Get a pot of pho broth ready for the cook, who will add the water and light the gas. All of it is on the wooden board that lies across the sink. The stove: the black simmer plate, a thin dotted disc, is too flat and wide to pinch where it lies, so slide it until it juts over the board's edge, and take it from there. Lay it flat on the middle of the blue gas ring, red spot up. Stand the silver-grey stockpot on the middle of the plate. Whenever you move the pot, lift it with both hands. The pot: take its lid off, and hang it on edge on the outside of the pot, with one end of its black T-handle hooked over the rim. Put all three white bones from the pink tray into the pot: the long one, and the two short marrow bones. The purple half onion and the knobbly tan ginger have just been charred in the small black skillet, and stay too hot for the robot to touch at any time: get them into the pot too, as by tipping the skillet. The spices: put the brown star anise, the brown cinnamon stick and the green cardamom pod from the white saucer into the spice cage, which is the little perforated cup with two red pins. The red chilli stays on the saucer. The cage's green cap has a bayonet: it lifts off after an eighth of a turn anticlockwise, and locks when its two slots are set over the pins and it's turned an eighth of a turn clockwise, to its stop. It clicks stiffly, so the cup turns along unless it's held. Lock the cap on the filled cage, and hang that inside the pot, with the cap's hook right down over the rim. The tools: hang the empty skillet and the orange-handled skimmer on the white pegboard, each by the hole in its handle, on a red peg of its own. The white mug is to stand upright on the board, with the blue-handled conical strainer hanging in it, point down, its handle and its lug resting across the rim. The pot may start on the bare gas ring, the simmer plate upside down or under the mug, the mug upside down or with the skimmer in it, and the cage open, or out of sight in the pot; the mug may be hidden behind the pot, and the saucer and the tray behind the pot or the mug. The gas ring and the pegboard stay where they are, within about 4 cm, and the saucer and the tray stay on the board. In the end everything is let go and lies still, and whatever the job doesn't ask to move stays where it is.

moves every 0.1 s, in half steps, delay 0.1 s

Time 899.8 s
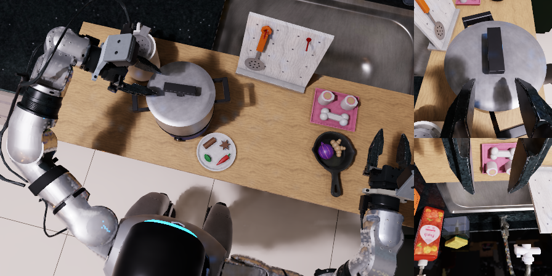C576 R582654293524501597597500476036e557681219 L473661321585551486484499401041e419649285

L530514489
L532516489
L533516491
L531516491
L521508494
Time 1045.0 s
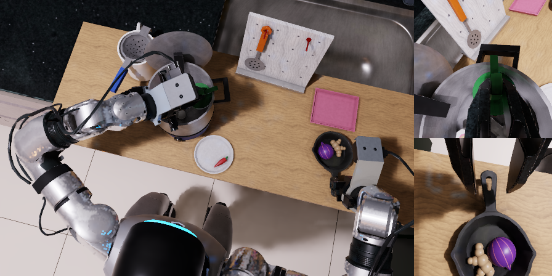C576 R570695276500591541600501498033e557652222 L494666317579549536530519407011e420653286

L494490508482526497490
L495490510480528497490
L498490507482528497490
L498492507482528497490
L498496509489520497490
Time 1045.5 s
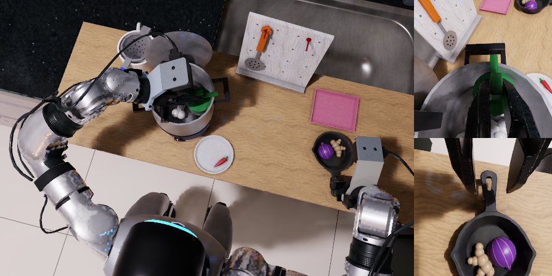C576 R570695276500591541600501498033e557652222 L494666317585552508508501400011e422653288

L500500508493514498490
L500500506499506498490
L500500506
hold
L501498504
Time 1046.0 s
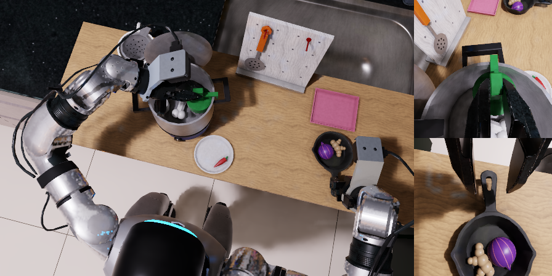C576 R570695276500591541600501498033e557652222 L494667317586552500502498400011e424653289

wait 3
R500512506 L499500504
R501526512 L500502506
R498532515 L500502506
R499530517 L498504509
R499526517 L498504507
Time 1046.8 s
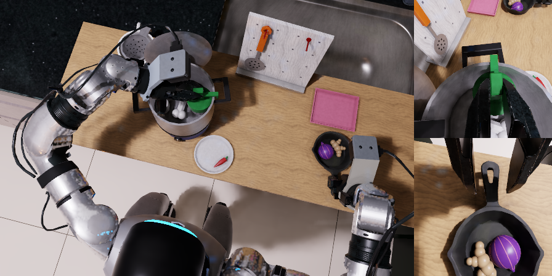C576 R570699278501591540600500498033e557652223 L494667317586551500501498400011e424653289

R501524516 L498504507
R501514510 L498504507
R500504506 L498504507
R501498502500502500467 L498504507500496500520
R501498502500502500467 L497504505500496500520
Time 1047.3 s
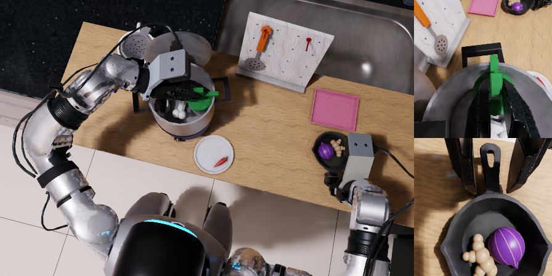C576 R570703280500591541600500498019e557652225 L494667318586551500501499400014e424654289

R502498499500502500481 L497502505500498500514
R502498499500502500481 L500496500
R502498499500502500481 L501494502
L501494502
L499494502
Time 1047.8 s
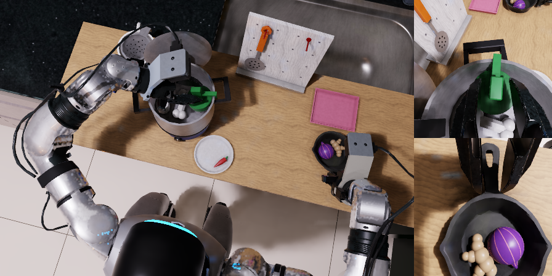C576 R570703280501591541600500498020e557652225 L494668318586552501502498400029e423654289

R498480509504500499490 L484482501
R495462518506500498490 L466470499
R492454521508500500490 L448460494
R490452524510498499490 L439454491
R494468514506498500490 L423456479504500491500
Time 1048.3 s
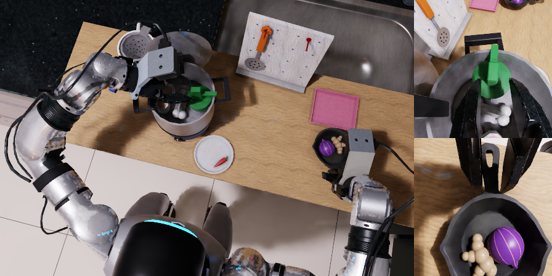C576 R569698282501591541600500497020e557651226 L486664318585552501503497400029e418652284

R496480509 L408460468504502484500
R498488509 L413470465508504477500
R500488508506500500490 L433476463511508474500
R501488510506500500490 L456484469513510473500
R501488510506500498490 L466484475513508473500
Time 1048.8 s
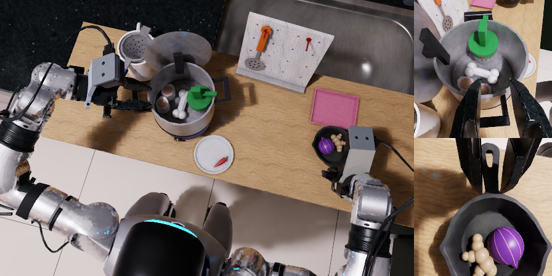C576 R568697282501591540600500498020e557650227 L467662312591542503505498400029e408649270

R503488510506500498490 L473490479513508473500
R500488508506498498490 L473498485509504474500
R498488509506498500490 L473506487510504470500
R500488508506500498490 L469510488510502470500
R501488510506500498490 L463518488510500468500
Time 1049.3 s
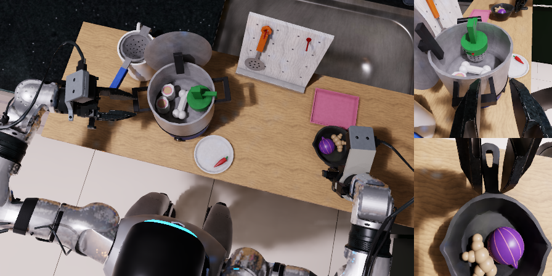C576 R568697282501591540600500497020e557650227 L461664308597524501501502400029e406646263

R501488510506498498490 L461522488509500466500
R497488511506498500490 L464522492510498468500
R500488508506498500490 L465520495511496472500
R501488510506500500490 L475512501508496483500
R501488510506500498490 L484504503504496493500
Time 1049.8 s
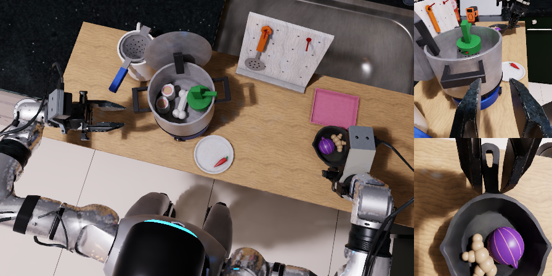C576 R568697282500592540600501498020e557650227 L455669305600502500500507400029e405648264

R503488510508500498490 L493498504
R500490508506498498490 L495498504
R498490509506498500490 L495498504
R501488510506498498490 L495498504
R499488511506498498490 L495498504
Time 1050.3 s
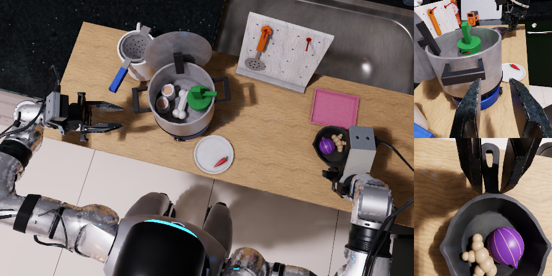C576 R568697282501592540600500497020e557650227 L454669306600501500500507400029e405649264

R501488510506498498490 L495498504
R501490510506500498490 L495498504
R501488510508500498490 L495498504
R500488508508500498490 L495500504
R498490509506498500490 L497500503
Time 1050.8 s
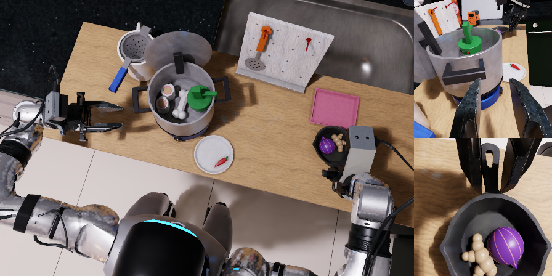C576 R569697282501592540600500497020e557650227 L454669306600501501500507400029e405649264

R498488509506498500490
R501488510506498500490
R503488510506500500490
R503488510506500498490
R505490509505500496490
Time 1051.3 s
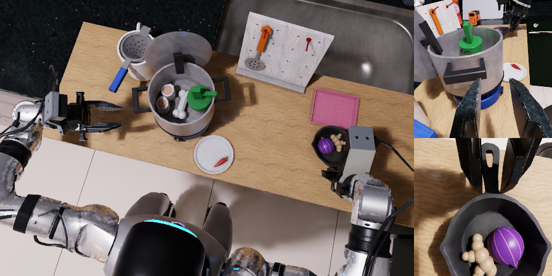C576 R568697282500591541600501497020e557650227 L454669306600502501501507400029e405649264

R503490510506498498490
R500490508506498498490
R502490508506498498490
R503490510505500496490
R505490509505500496490
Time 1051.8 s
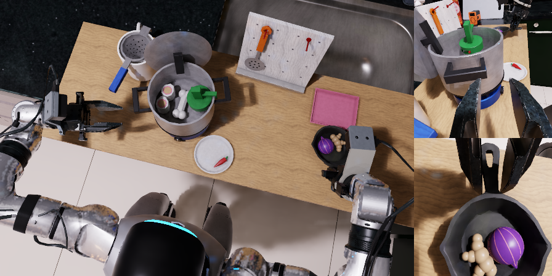C576 R568697282500591540600501498020e557650227 L454669306600502501501507400029e405649264

R501490510506500498490
R500490508506498500490
R498490509506498500490
R500502508506500498490
R502514508506500498490
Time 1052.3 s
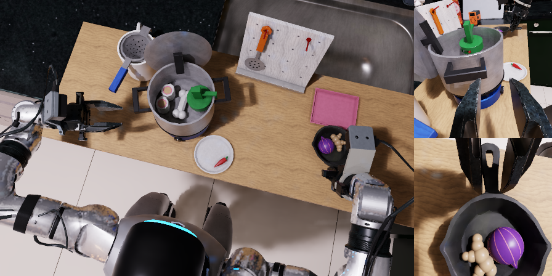C576 R568697282501591540600500498020e557650227 L454669306600502501501507400029e405649264

R500522508506500500490
R498524509506498500490
R499518502504500501490
R499510496501500502490
R499502498501500502514
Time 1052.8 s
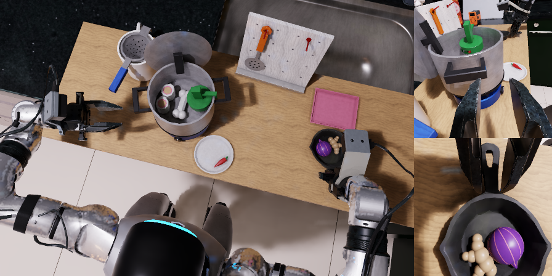C576 R568703281501592540600500498020e557652226 L454669306600502501501507400029e405649264

R501498502502500499509
R502498501502500499507
hold
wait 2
R501498496
R501498489
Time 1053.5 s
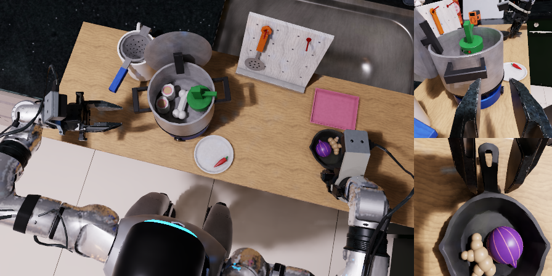C576 R568703281500591541600501497029e557652226 L454669306600502501501507400029e405649264

R501500489
R502500493
hold
hold
hold
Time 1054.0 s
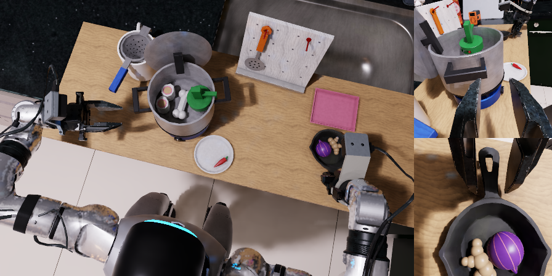C576 R568703280501591541600500498029e557652224 L454669306600502501501507400029e405649264

hold
hold
hold
hold
R501498502500500500471
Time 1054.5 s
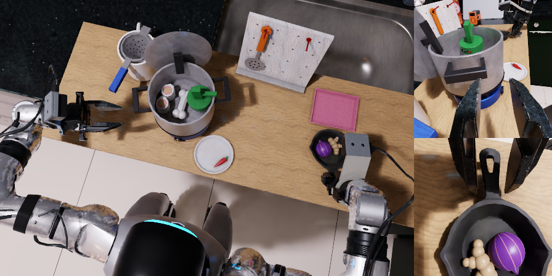C576 R568703280501591541600500497029e557652224 L454669306600502501501507400029e405649264

R501498502500500500471
R501498502500502500483
R501498502500502500483
R501498502500500500483
R497480511504500499490
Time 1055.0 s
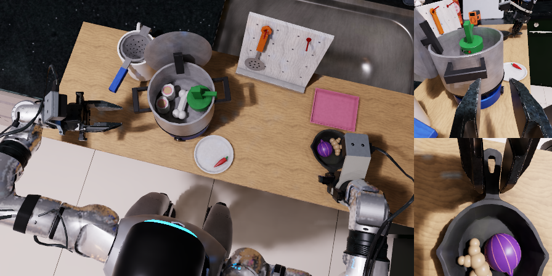C576 R568703280500591540600501497017e557652224 L454669306600502501501507400029e405649264

R493462519508498498490
R490452522508498498490
R485454521506498500490
R489472512
R494484508
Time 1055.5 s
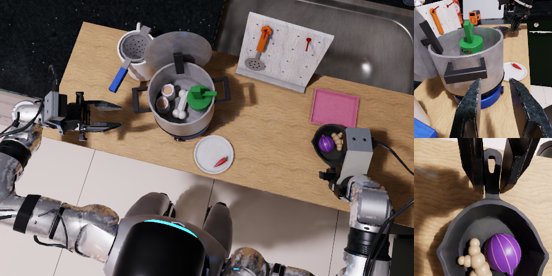C576 R567696281502591541600499498017e557651226 L454669306600502501501507400029e405649264

R496492507
R496492509
R496492509
R496492509
R495492510
R495492510
R495492510
R496492509
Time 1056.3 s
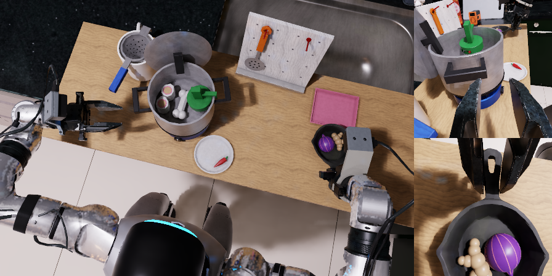C576 R567696281502591541600499497017e557650226 L454669306600502501501507400029e405649264

R496492509
R496492509
R498494509
R498494509
R498494507
R498494507
R498494507
R498494507
R498494507
R498496507
R498496507
R498496507
R497496505
R497496505
R497496505
R497496505
R497496505
R491474513504498501490
R483452521505498503490
R469450542516488506490
R454464557527480509490
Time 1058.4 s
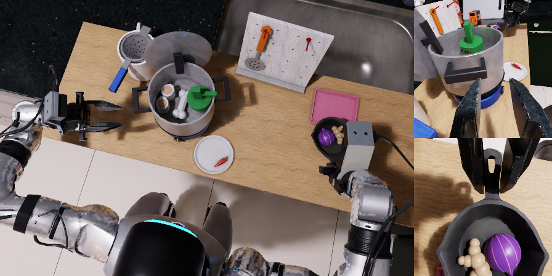C576 R565691285501590544600499499017e556649228 L454669306600502501501507400029e405649264

R441466569535466506490
R429460577538456503490
R424446568532450495490
R425436559525446485490
R427424548518448476490
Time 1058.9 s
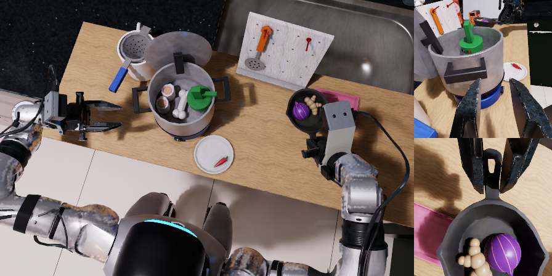C576 R551682298483578560596500527017e555647231 L454669306600502501501507400029e405649264

R429418541514448471490
R431418535511454468490
R436420531511458466490
R434422532511460466490
R433424534511462468490
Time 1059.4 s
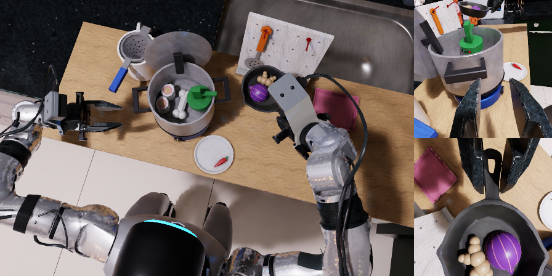C576 R532666307475578557575477563017e548637240 L454669306600502501501507400029e405649264

R430432537514466469490
R429436541517468472490
R426444546522468475490e453484541
R425448551529468477490e457494539
R428462552536466481490
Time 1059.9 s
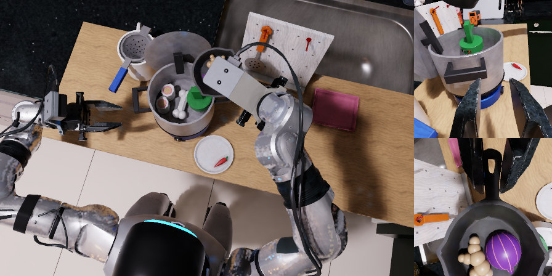C576 R513654315475578557545457579017e537630250 L454669306600502501501507400029e405649264

R433474550541466482490
R449484546542468486490
R455494538542468486490
R466498533542470488490
R473498529540472488490
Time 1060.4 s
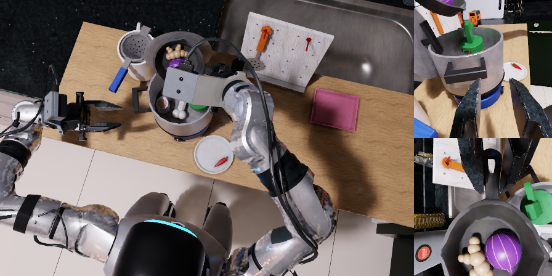C576 R497652323465566567516434574017e535632255 L454669306600502501501507400029e405649264

R480496525541474490490
R483494521543474490490
R487492518543476490490
R487490514543478490490
R495488512542482488490
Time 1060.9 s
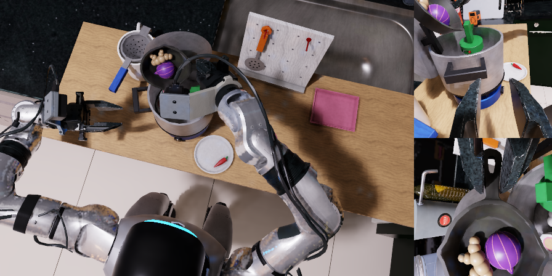C576 R491655327454550573497417555017e539637257 L454669306600502501501507400029e405649264

R499488511544484487490
R503484510544486487490
R502482508544486487490
R506478505544488487490
R507476502546490487490
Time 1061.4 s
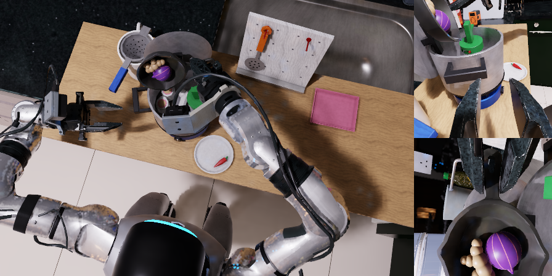C576 R489654328446531578481405525017e544641256 L454669306600502501501507400029e405649264

R511474501546492487490e521520492
R510474499544492487490e519520493
R510468499547492489490
R509458495549492488490
R508466493547492489490
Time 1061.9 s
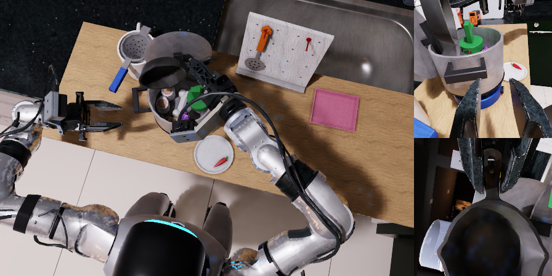C576 R489650326441513580471405493017e547644255 L454669306600502501501507400029e405649264

R513472494544494487490
R512480499531496491490
R511484501518500497490
R509490504508502500490
R514488506505506503490
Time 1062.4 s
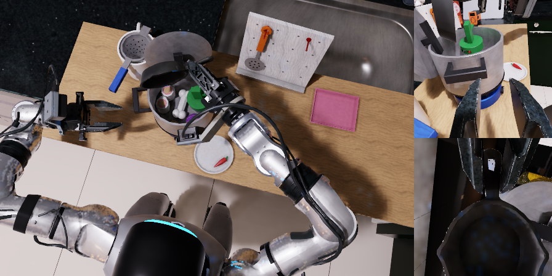C576 R489648325437503578466409476017e548645253 L454669306600502501501507400029e405649264

R514490506505506503490
R514490506505506503490
R514490506505504503490
R514490506505504503490
R512488507505504503490
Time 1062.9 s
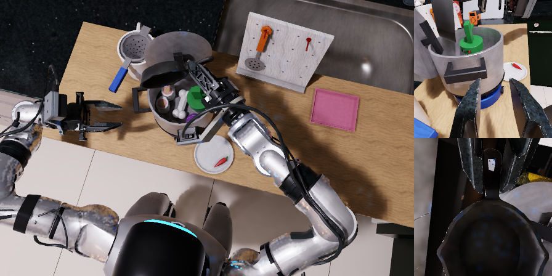C576 R488648325437503578466409476017e548645253 L454669306600502501501507400029e405649264

R514488506505506503490
R514488506505506503490
R514488506505506503490
R514488506505504503490
R512488507505504503490
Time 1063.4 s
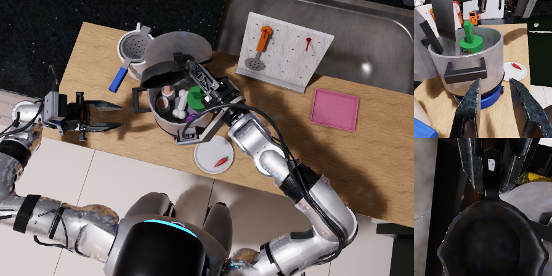C576 R489648325438503578466409476017e548645253 L454669306600502501501507400029e405649264

R510490505
R509492504
R507492504
R507494504
R507494504
R507494504
R507494504
R507494504
R507494504
R507494504
R507494504
R507496502
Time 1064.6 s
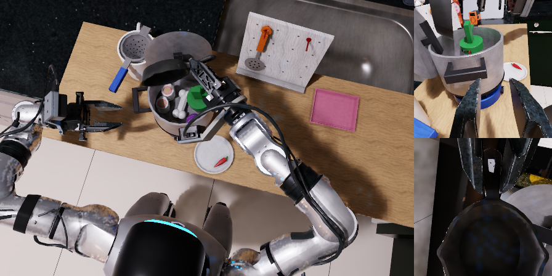C576 R490647326438501578467409475017e548645253 L454669306600502501501507400029e405649264

R504498501
hold
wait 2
R513482502501506489490
R526466503500510479490
R552446508499518461490
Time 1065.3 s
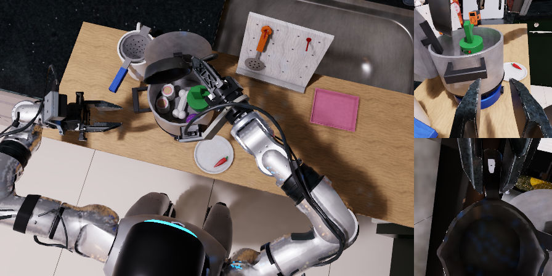C576 R492644326441503580461411475017e548644252 L454669306600502501501507400029e405649264

R574440510496524451490
R598460513488530443490
R615486515481532443490
R625520514475534443490
R626538509473534443490
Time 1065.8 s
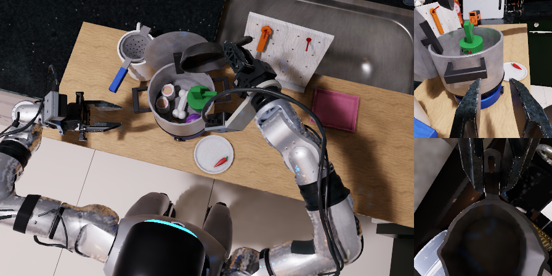C576 R509635328461526588429430489017e546637247 L454669306600502501501507400029e405649264

R618556503471532442490
R610566499468530440490
R600576494468528439490
R590582488465526437490e498504513
R575582487466520439490e499508517
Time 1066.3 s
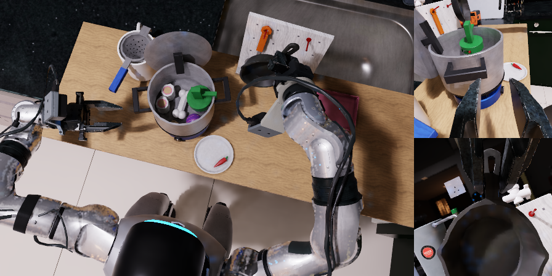C576 R535650328502556583406472521017e544636248 L454669306600502501501507400029e405649264

R559578489468514440490
R540558507479508456490
R536550523484506467490
R533534534491506484490
R529518535498506492490
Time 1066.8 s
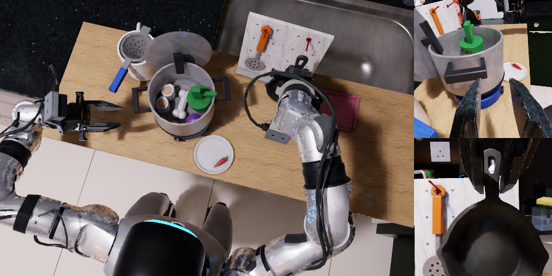C576 R542663329521565573404502527017e543637252 L454669306600502501501507400029e405649264

R519506524501504496490
R515500508501504496490
R510498499499504496490
R508500498
R508500498
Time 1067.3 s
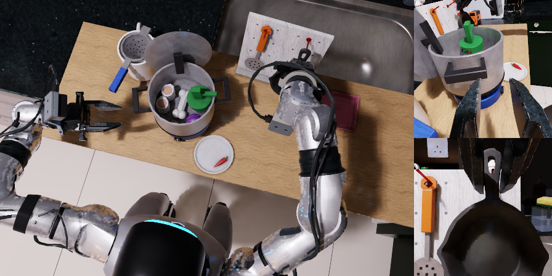C576 R544664333523565573404503527017e541638256 L454669306600502501501507400029e405649264

R506502498
R506502498
R504500499
R506500498
R506500498
R506502498
R506502498
R506502498
R506500498
R506500498
R504500499
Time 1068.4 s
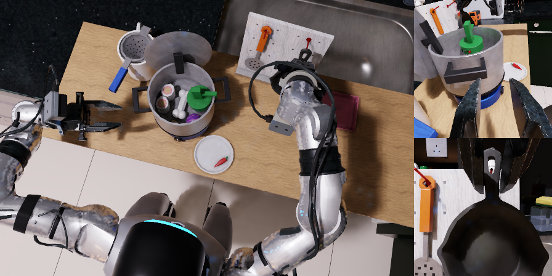C576 R545665333523565572404503528017e541639257 L454669306600502501501507400029e405649264

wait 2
R504502507
R506504515
R512506519
R516506518
R516506518
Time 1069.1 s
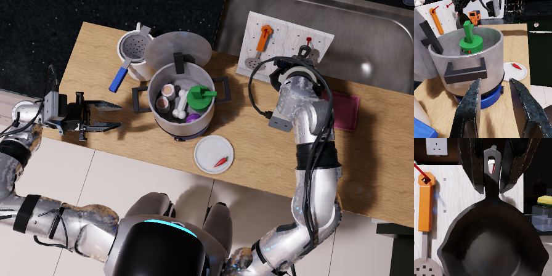C576 R545665336523565572404503528017e539639259 L454669306600502501501507400029e405649264

R518508518
R516506512
R512504505
R510502499
R508500498
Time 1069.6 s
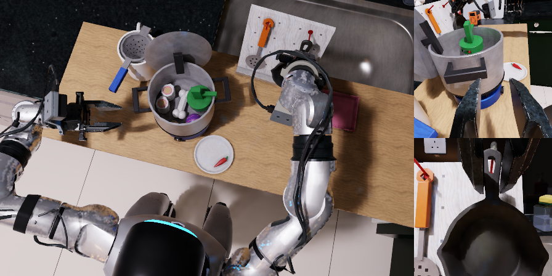C576 R546667339523565572404503528017e537640262 L454669306600502501501507400029e405649264

R508500498
R508502498
R508500498
R508500498
R508500498
R508500498
R508500498
R506500498
R506500498
R506500498
R506500498
R506500498
R506500498
R504500499
R504498499
R504498501
R504498501
R504498501
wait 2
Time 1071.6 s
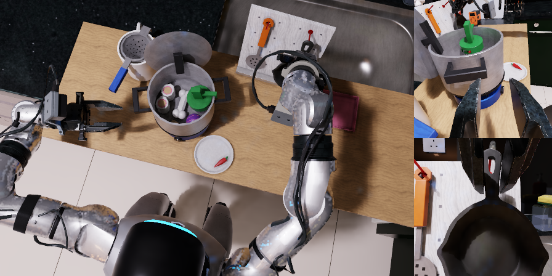C576 R547667339524565572404504528017e537640262 L454669306600502501501507400029e405649264

R501498496
R498498494
R495496491
R491492492
R491490492
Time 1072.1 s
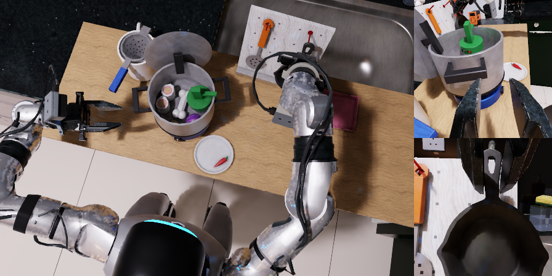C576 R547667338526566571404506529017e537640261 L454669306600502501501507400029e405649264

R488490493
R488486495
R489484497
R490486501
R492490500
